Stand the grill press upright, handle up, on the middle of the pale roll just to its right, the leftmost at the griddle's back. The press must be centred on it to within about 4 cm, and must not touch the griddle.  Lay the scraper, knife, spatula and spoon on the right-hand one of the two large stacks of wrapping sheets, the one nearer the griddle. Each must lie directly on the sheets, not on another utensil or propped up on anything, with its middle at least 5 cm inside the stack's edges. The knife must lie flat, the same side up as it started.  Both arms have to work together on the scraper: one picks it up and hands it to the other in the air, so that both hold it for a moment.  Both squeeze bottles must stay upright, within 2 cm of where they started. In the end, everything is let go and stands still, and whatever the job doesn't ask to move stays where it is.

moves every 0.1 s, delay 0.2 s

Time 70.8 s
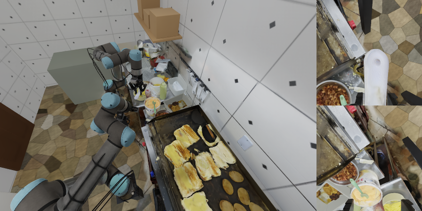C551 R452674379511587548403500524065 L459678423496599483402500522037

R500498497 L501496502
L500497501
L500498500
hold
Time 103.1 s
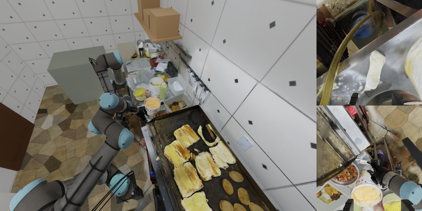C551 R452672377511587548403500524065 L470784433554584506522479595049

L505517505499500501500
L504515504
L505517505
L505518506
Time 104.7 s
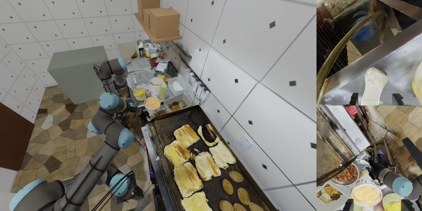C551 R452672377511587548403500524065 L474799437553584504522482596049

L500510500500500501460
L500508500500500501460
L500505500500500501460
L500503499
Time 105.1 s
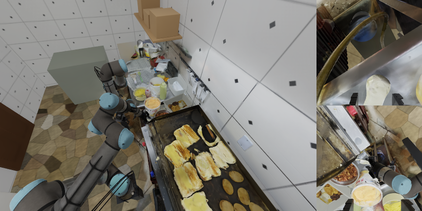C551 R452672377511587548403500524065 L474803437553585504522482596049

L501501498499500500463
L500501499499500500468
L500501499500500500468
L500501499500500500468
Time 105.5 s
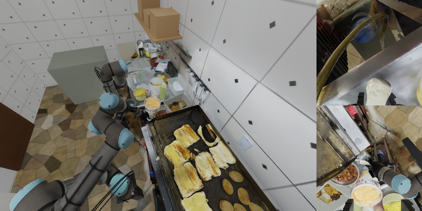C551 R452672377511587548403500524065 L474804437553585504521482596032

L488492500
L477482500
L463471501
L455461500
L453454504
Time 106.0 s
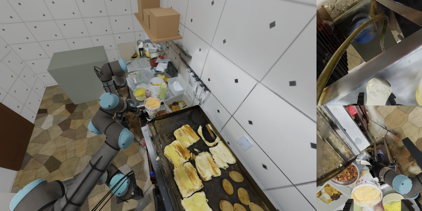C551 R452672377511587548403500524065 L472802437553585505521482596032

L453449507
L461441514
L469434521
L477428527
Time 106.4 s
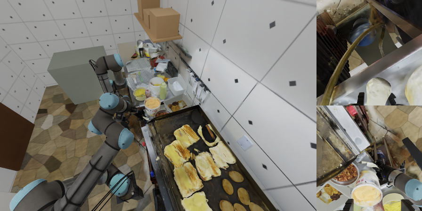C551 R452672377511587548403500524065 L461792438553585505521482596032

L483423532499499500490
L487421535
L489419537
L490419538500498500490
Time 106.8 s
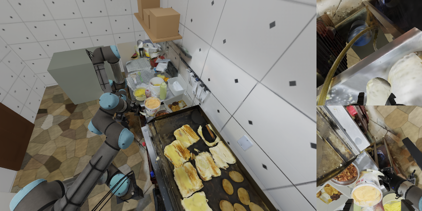C551 R452672377511587548403500524065 L455775444553585505521482596032

L490418538
L491420536
L492422535
L493436530
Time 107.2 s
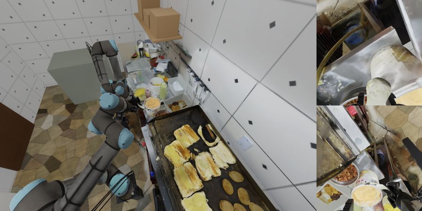C551 R452672377511587548403500524065 L453756453553585505520482596032

L495448524
L496465516
L498478509
L499488504
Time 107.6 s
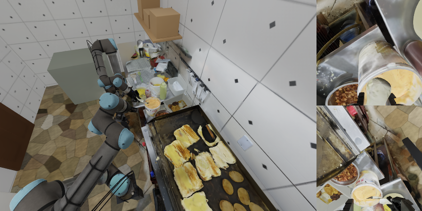C551 R452672377511587548403500524065 L451740461553585506519481596032

L500493502
L500496500
L500497500
L500498499
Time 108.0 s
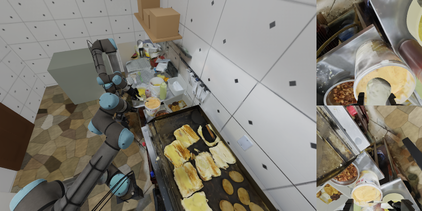C551 R452672377511587548403500524065 L451737462553585506519481596032

hold
hold
hold
hold
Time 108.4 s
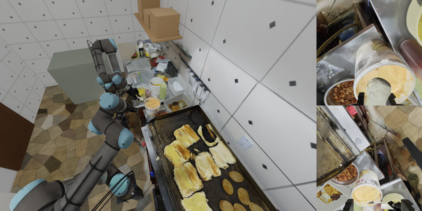C551 R452672377511587548403500524065 L451736462553585506519482596032

hold
L503500506500497500490
L510501522500492500490
L520501548500485500490
L529501579500476500490
L534501609500468500490
L532502636500460500490
L523502613500467500490
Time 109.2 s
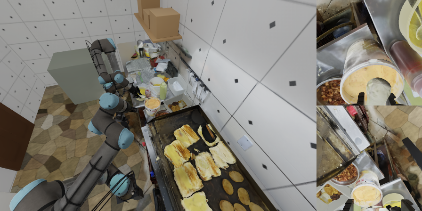C551 R452672377511587548403500524065 L455736472552585511509482598032

L514503626500464500490
L502503634500462500490
L498502608501469500490
L489502617501466500490
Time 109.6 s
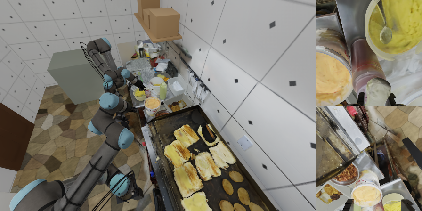C551 R452672377511587548403500524065 L462736501546585525479483596032

L480502618501466500490
L473502618500465500490
L469502608500468500490
L472502584500475500490
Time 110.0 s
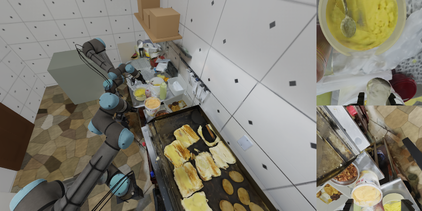C551 R452672377511587548403500524065 L461736529537585538453482586032

L478502556500483500490
L486502533500490501490
L491501517500495501490
L495501509
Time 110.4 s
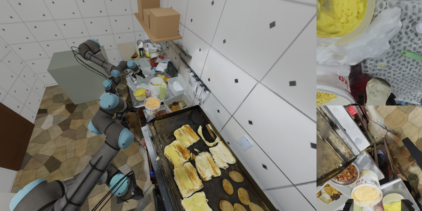C551 R452672377511587548403500524065 L455737551528585545435483574032

L497501504
L499501502
hold
hold
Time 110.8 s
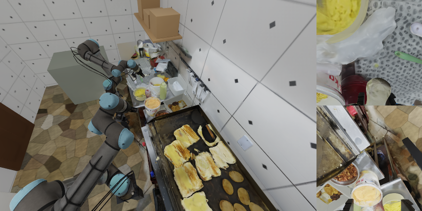C551 R452672377511587548403500524065 L453737554526585546433482572032

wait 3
L501501503500497500490
L504504513500489500490
L508510528499478500490
L511519548498465500490
L512531568498452500490
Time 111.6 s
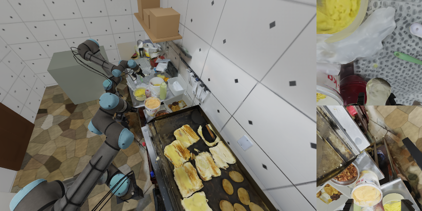C551 R452672377511587548403500524065 L454737555525585546431482570032

L511544587498442500490
L506558602499435500490
L497570613500431500490
L494558589500447500490
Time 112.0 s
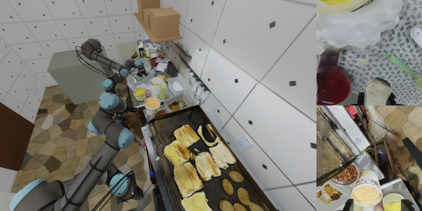C551 R452672377511587548403500524065 L457744569507586551411483541032

L486563589501448501490
L480563584502453501490
L476562578502456501490
L477552563502465501490
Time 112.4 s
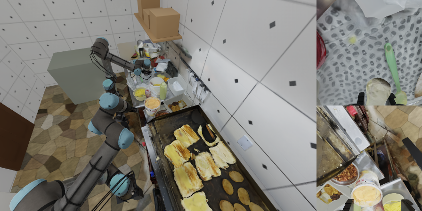C551 R452672377511587548403500524065 L456759593482586548402483494032

L482537543502476501490
L489523526501485501490
L494512513501492500490
L497506506500496500490
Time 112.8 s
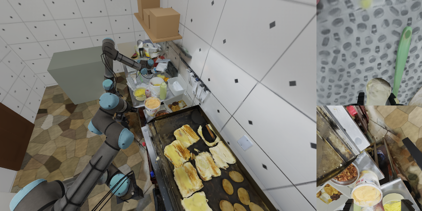C551 R452672377511587548403500524065 L451771609467585541408482464032

L498503503
L499501501
hold
hold
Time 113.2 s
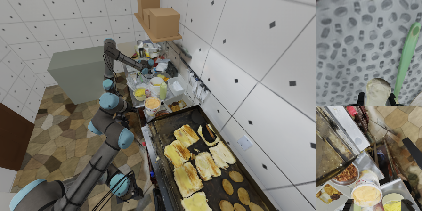C551 R452672377511587548403500524065 L450773611465585540410482459032

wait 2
L500505500
L500511500
L500513500
L499518500
L499521500
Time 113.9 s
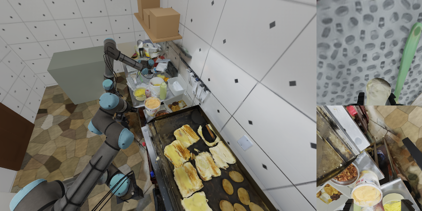C551 R452672377511587548403500524065 L450774611465585539411482459032

L499519500
L499517500
L499515500
L499511500
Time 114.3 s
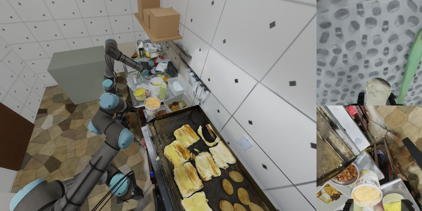C551 R452672377511587548403500524065 L450778611465585539411482459032

L499509500
L499506500500500500518
L499504500500500500518
L499503500500500500518
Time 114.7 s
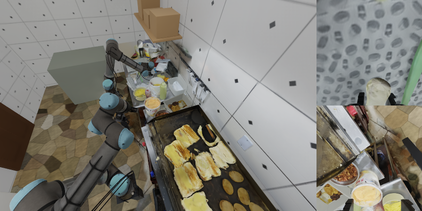C551 R452672377511587548403500524065 L450781611465585539411482459032

L499502499500500500518
L499501499500500501517
hold
L498487496500502500500
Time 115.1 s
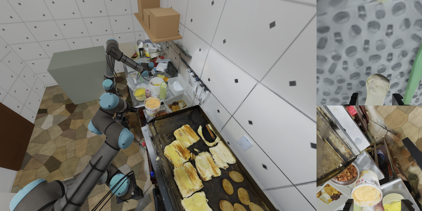C551 R452672377511587548403500524065 L450782611465585539411482459049

L497472492499504500500
L493459478497509499482
L489450466496515499482
L484447451493520499482
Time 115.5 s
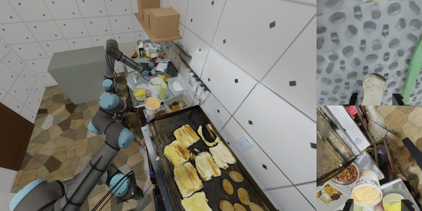C551 R452672377511587548403500524065 L450780611465585540410482460050

L480447440492525499490
L477448433491527498493
L475449429490529498500
L474450428490530498500
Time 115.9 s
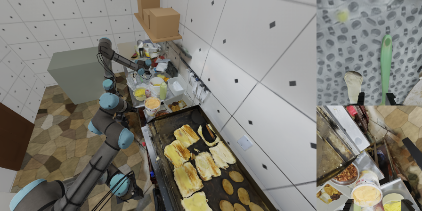C551 R452672377511587548403500524065 L446768600471587540405481475032

L480462445492523499500
L480462444492523499500
L479462443492524499500
L477457437491526498500
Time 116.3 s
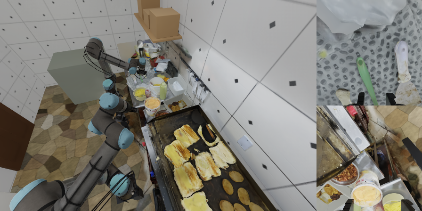C551 R452672377511587548403500524065 L440756584482590538402481499032

L475454432491528498500
L474452429490529498500
L474453430491529498500
L474454431491528498500
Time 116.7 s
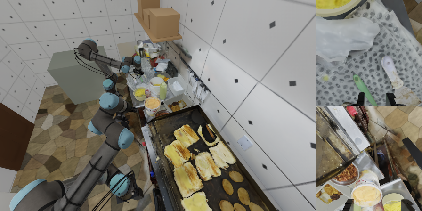C551 R452672377511587548403500524065 L435746570490593535404482520032

L478462443492524499500
L482469454494519499500
L489478470495513499500
L493486482497508499500
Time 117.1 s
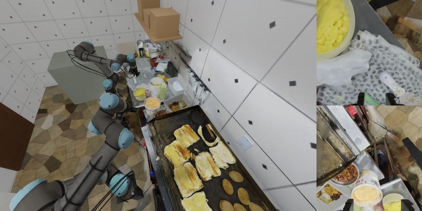C551 R452672377511587548403500524065 L429736553498596529411486543032

L497492490498504499500
L499495495
L500497497
L500497498
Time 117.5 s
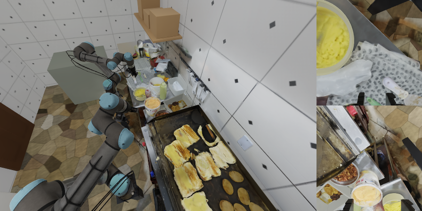C551 R452672377511587548403500524065 L427732548501596526414487550032

L500498499
hold
hold
hold
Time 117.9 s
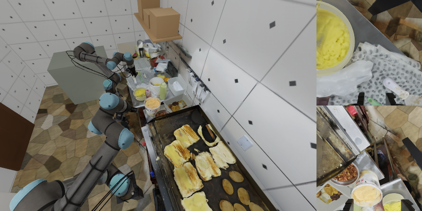C551 R452672377511587548403500524065 L427732547502597526415488551032

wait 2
L505504495500502500500
L515514481498507500500
L529529461496514499500
L540546438493521499500
L545560419491527499500
L542567406490531499500
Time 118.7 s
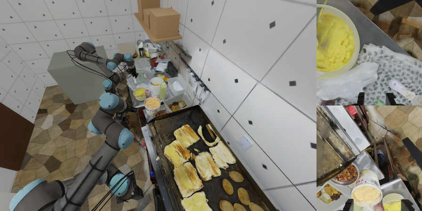C551 R452672377511587548403500524065 L430734543504597524417490555032

L534568403490532499500
L524562410491530499500
L514549429492524500500
L507534452495516500500
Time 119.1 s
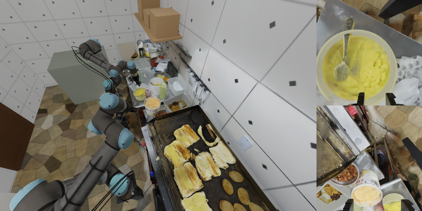C551 R452672377511587548403500524065 L441749522510598515433496574032

L502521472497509500500
L500512486499505500500
L499506494
L499504498
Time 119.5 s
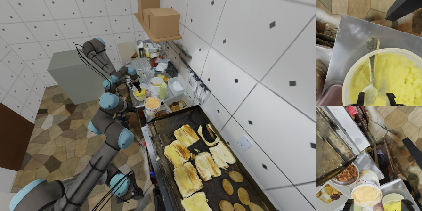C551 R452672377511587548403500524065 L444758509512599508445500584032

L499502499
hold
hold
hold
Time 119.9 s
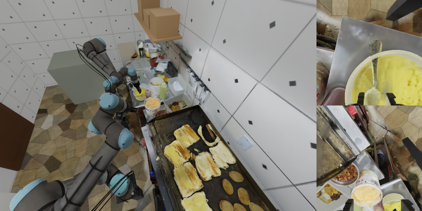C551 R452672377511587548403500524065 L444759507512599508447500585032

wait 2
L500506500499500500495
L499512500498500500495
L499512500498500499495
L497516499
L497518499497499498500
